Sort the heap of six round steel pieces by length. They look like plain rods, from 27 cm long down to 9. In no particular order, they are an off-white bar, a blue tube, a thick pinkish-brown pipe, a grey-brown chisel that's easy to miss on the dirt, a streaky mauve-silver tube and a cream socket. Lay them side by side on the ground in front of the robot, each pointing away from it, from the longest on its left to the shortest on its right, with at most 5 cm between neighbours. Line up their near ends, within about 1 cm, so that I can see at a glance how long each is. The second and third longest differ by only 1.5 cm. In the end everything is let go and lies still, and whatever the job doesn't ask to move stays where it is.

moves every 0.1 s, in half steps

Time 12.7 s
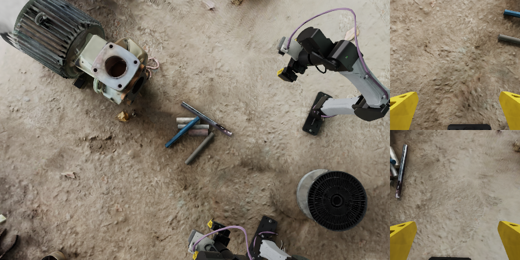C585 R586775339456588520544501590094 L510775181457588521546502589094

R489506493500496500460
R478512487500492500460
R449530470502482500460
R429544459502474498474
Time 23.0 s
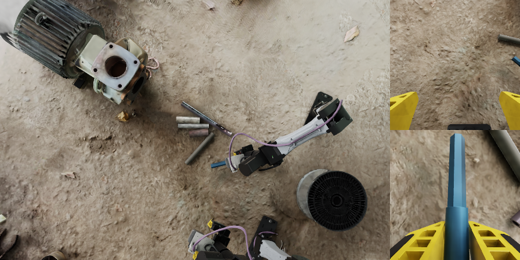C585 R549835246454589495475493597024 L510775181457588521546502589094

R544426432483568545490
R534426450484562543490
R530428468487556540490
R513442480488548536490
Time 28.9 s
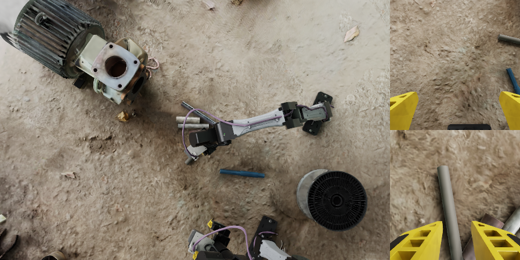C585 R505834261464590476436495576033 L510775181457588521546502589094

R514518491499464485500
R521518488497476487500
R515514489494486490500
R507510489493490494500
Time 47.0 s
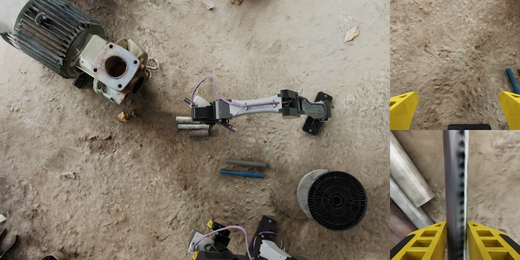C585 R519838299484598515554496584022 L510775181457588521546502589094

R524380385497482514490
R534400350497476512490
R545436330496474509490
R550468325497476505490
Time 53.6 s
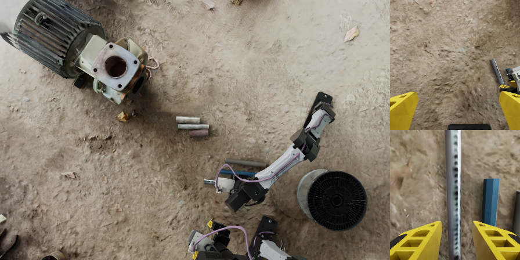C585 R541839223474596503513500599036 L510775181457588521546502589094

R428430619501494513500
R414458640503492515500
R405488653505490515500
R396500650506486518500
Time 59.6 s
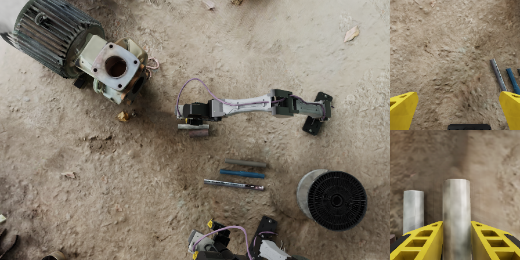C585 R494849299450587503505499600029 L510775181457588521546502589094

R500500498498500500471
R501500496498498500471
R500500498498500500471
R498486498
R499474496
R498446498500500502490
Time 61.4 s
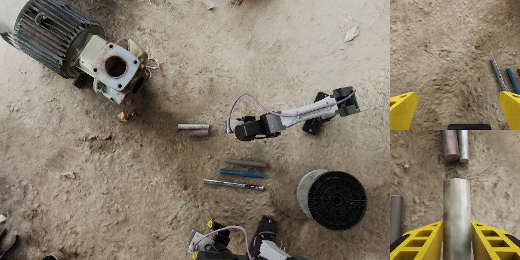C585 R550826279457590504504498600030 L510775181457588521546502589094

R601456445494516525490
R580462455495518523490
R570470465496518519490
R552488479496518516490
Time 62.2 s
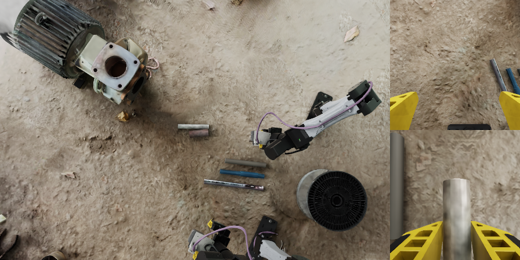C585 R575834270459591509509495599030 L510775181457588521546502589094

R471530491493508523490
R466528486493506523490
R464528486493504523490
R463518483490504524490
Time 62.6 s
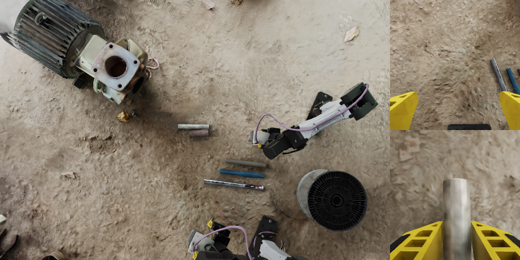C585 R576844271459591510511494599030 L510775181457588521546502589094

R463510483490504524490
R463498483491504522490
R465492484493504523490
R468490487494504519490
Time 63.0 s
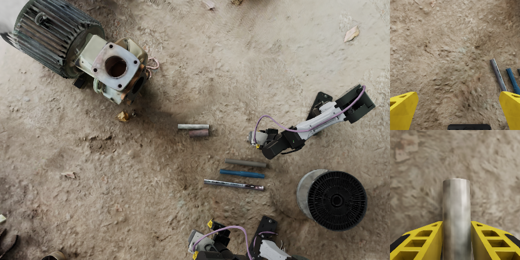C585 R574848270456589508511496599030 L510775181457588521546502589094

R476492490494504517490
R479490491495504513490
R483490494495502511490
R487490495496502509490
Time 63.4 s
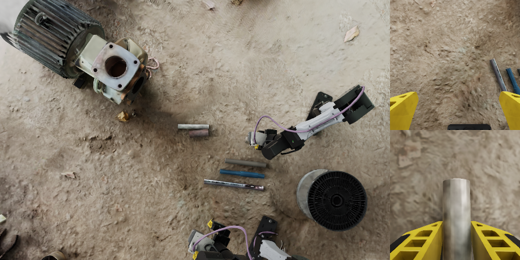C585 R572848269454588508512497599030 L510775181457588521546502589094

R489490495498502510490
R489488495498502510490
R489488495496502509490
R489488495496502507490
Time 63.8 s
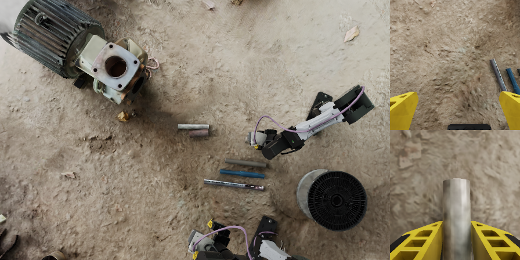C585 R572848269453588508512498599030 L510775181457588521546502589094

R491488496498502508490
R491488496499502506490
R493488496499502506490
R492490498499502506490
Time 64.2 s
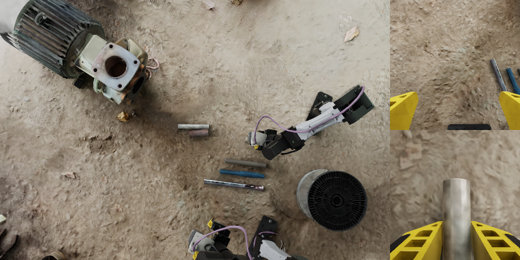C585 R572848269452588508512498599030 L510775181457588521546502589094

R492490498
R493490496
R495492497
R497494497
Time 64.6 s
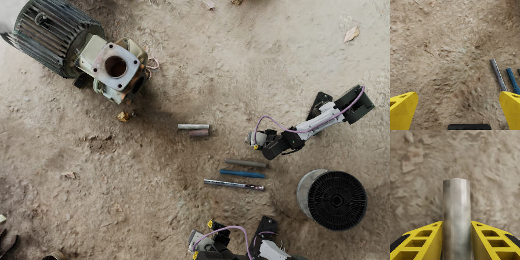C585 R572848269451587508513498599030 L510775181457588521546502589094

R496494499
R496496499
hold
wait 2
R498498500500498500514
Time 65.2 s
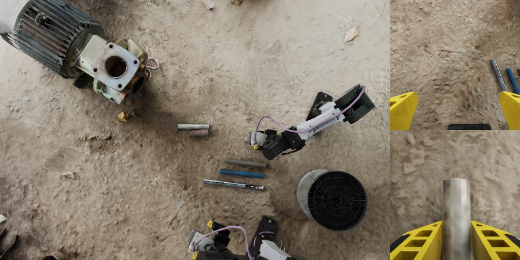C585 R571847269451587508513499599030 L510775181457588521546502589094

R498498500500498500511
R498498500500500500510
hold
R502504500
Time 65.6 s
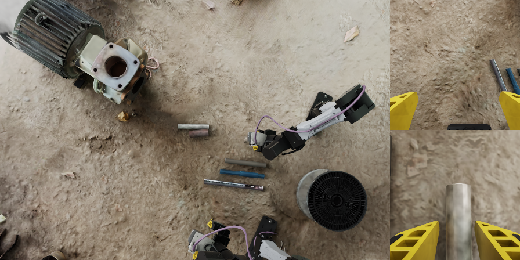C585 R570846269449586507513500599041 L510775181457588521546502589094

R505506503
R504494501500500498500
R504480501500500500500
R504460501
R505446503
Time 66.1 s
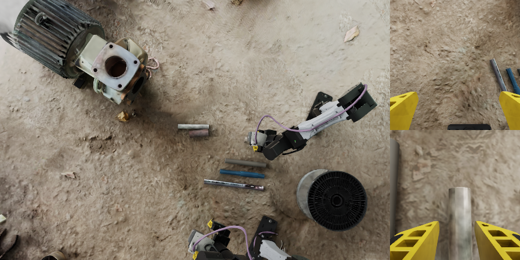C585 R570844268448585506513501599041 L510775181457588521546502589094

R492442506501498494500
R485448513504498491500
R440462521506492485500
R403478529506488481500
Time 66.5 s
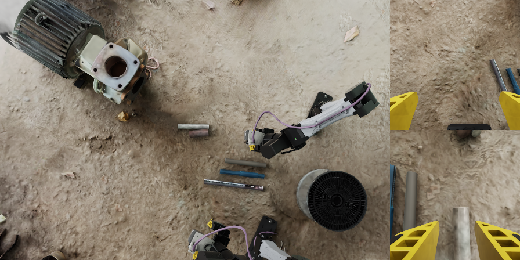C585 R564831268445584506514502599041 L510775181457588521546502589094

R362502530505482479500
R346522526503476476500
R344532520501472476500
R345532516499470477500
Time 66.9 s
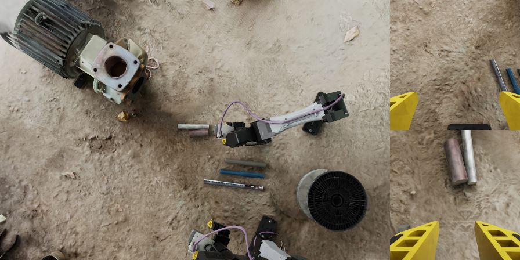C585 R531829276450586506511499599041 L510775181457588521546502589094

R368532511499472479500
R389536509499474477500
R427540506499478477500
R451542501499482477500
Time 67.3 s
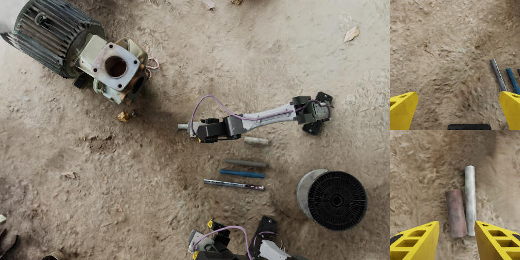C585 R507829278451587503503498600041 L510775181457588521546502589094

R488546499499486477500
R503542497499488479500
R515540495496490481500
R515536495495492485500
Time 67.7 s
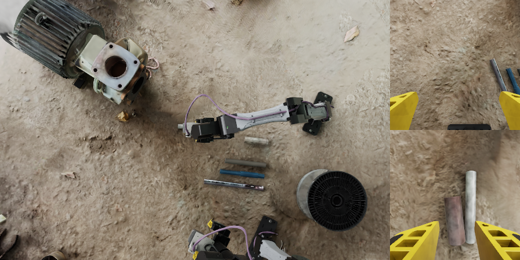C585 R505830279454589502499497600041 L510775181457588521546502589094

R513536495495494487500
R512536494497496487500
R512536494496496489500
R510534494496496489500
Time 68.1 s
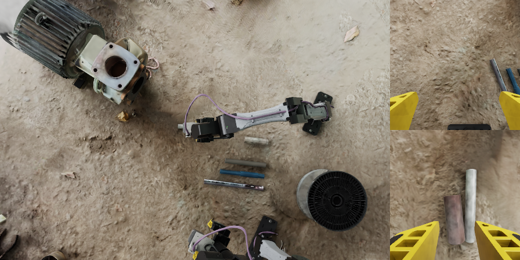C585 R505831279456590501498498600041 L510775181457588521546502589094

R509532496496496491500
R509524498498498491500
R506512499
R504504501
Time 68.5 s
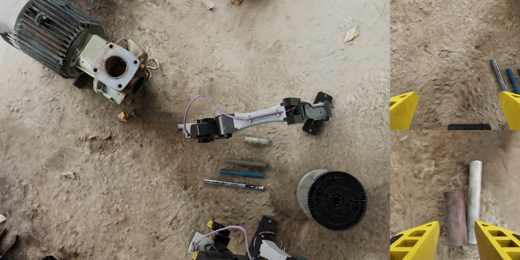C585 R506835278460592500497499600041 L510775181457588521546502589094

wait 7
R498504498500496502500
R499510496500492502500
R497518493500488502500
R497522493500486502500
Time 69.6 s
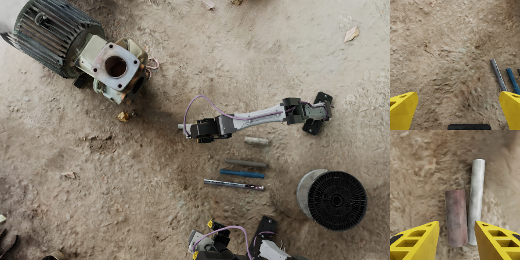C585 R507836278460592499494499600041 L510775181457588521546502589094

R497536493500488502500
R497552495500492502500
R497554497
R495548497
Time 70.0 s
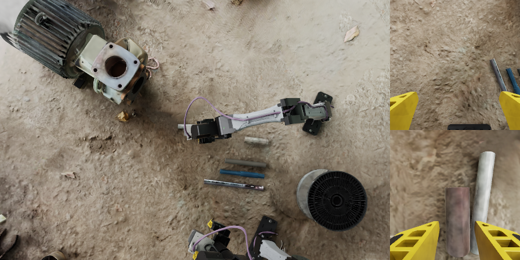C585 R507842277461592497490499599041 L510775181457588521546502589094

R493534496
R492524498
R495518493
R499520487
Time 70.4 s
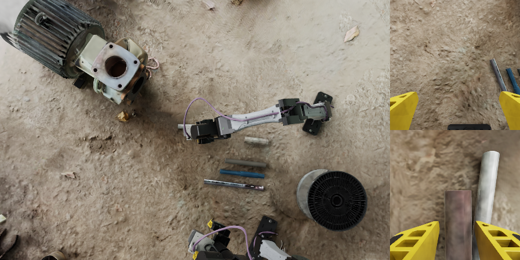C585 R506844277460591497490499599041 L510775181457588521546502589094

R502524482
R503528478
R503528480
R505528479
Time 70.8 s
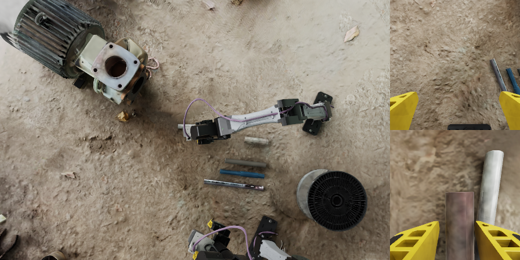C585 R506846277459591497489499599041 L510775181457588521546502589094

R504524481
R506522485
R505520487
R505518487
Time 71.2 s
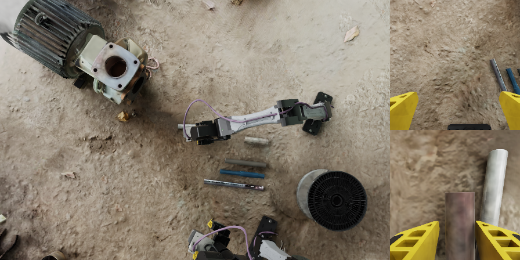C585 R506847276459591497489498599041 L510775181457588521546502589094

R505516487
R505516487
R505516487
R505512489
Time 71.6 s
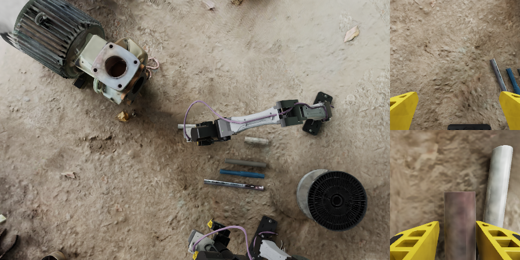C585 R506848275459591497490498599041 L510775181457588521546502589094

R504506493
hold
hold
hold
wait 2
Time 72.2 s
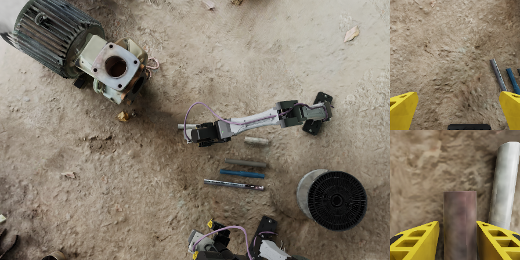C585 R507849274459591497490499599041 L510775181457588521546502589094

R502500502500500500460
R500498502500500500460
R500498502500500500467
R499498504500500500467
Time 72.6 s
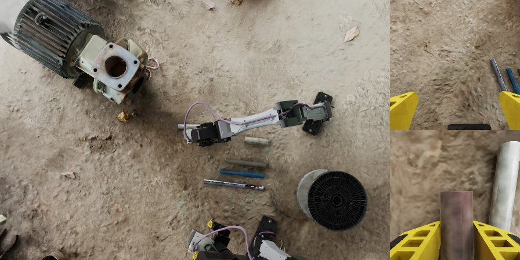C585 R507849274460591497490499599034 L510775181457588521546502589094

R499498504500500500467
R500486502
R500472502
R500444502
R500418502500500502490
R500374502498500508490
R496334501498502518490
